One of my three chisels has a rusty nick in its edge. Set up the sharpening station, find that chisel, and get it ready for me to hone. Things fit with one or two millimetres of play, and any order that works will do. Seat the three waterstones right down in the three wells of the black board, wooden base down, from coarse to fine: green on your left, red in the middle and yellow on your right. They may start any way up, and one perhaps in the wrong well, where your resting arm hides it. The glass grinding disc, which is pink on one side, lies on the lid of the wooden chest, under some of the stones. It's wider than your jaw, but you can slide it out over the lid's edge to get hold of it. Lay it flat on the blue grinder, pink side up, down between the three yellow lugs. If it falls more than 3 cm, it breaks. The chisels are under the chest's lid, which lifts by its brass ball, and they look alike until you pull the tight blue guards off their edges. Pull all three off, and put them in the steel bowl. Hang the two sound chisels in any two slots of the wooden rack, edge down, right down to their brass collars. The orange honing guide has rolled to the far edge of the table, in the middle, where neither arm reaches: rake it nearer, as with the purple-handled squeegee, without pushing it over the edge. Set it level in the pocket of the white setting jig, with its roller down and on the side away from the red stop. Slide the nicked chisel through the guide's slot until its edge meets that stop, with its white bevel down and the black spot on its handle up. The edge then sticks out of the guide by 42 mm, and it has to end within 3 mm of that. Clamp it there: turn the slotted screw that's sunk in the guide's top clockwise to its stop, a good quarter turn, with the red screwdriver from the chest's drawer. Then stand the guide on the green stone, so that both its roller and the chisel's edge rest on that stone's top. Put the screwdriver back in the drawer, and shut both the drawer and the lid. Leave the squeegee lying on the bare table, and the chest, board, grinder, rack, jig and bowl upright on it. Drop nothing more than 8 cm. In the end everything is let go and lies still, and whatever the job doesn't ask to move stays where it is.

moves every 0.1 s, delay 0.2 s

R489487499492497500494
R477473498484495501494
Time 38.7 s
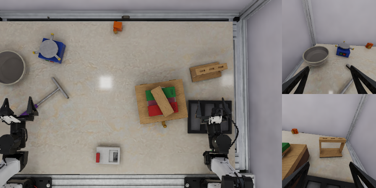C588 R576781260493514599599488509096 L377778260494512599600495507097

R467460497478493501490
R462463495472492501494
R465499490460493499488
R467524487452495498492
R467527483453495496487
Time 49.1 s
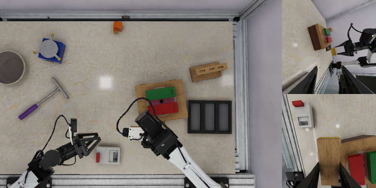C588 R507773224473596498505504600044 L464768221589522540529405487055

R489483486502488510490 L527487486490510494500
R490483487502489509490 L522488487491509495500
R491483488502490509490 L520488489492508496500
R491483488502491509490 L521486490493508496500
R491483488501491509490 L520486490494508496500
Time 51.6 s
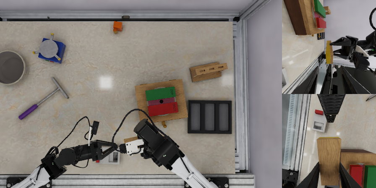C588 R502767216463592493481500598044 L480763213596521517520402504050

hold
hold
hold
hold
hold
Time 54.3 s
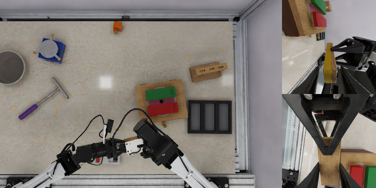C588 R502768216463593493482500598044 L493767214596521516521402504050

hold
hold
hold
L499500500500500500460
L499500500500500500460
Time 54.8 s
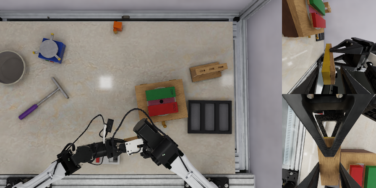C588 R502768216463593493482500598044 L494766215596520517520402504050

L500500500500500500464
L500499500500500500478
L500499500500500500478
L500499500500500500478
R500500500500500501518
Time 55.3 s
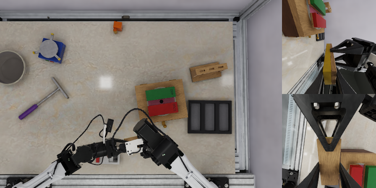C588 R502768216464593493482500598044 L494767215596521517520402505023

R500500500500500501518
R500500500500500501518
hold
hold
hold
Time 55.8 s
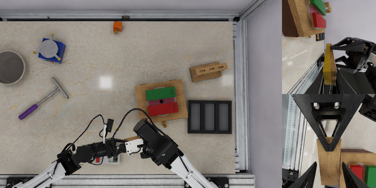C588 R502768216464593493482500598061 L494767215596521517520402505023

hold
R507493500
R512486501
R516481501
R515482500
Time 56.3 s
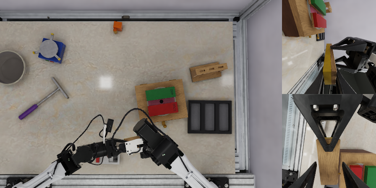C588 R502767216463593493481500598061 L494767215596521517521402505023

R514482500
R514484498
R513485499
R513485499
R512485499
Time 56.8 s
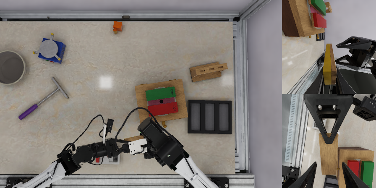C588 R506763217463593494481499598061 L494767215596521517521402505023

R512486498
R511486498
R511488498
R509490498 L500499500522504504490
R507492498 L500499500544509508490
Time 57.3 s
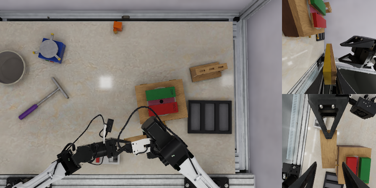C588 R508760218463593494481499598061 L494767215596521517520402505023

R505493498 L499499500563512511490
R505493498 L500499500573515513490
R505494499 L499500500578516514490
R505494499 L500500500581516515490
R504494499 L500499500583516515490
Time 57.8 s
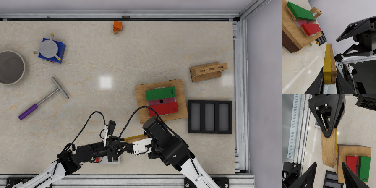C588 R509759217463593493481500598061 L493767215596521517527420446023

R502496499 L500499500584516515490
R501498498 L499499500584517515490
L500499500584517515490
L499499500584517515490
L500499500584516515490
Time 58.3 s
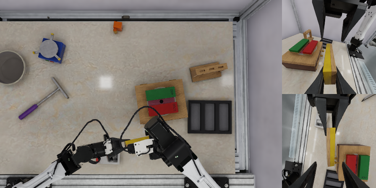C588 R510757217463592493481500598061 L493767216596522517517502402023

L499499501584516515490
L499499501583516515490
L500499500583516515490
L500499500583517515490
L500499500561512511490
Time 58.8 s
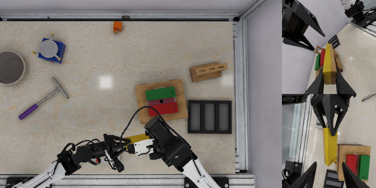C588 R510757217463592493481500598061 L493766217596522518492583444023

L500499500540508507490
L500499500521504503490
L500499500511502501490
L500499499505501500490
hold
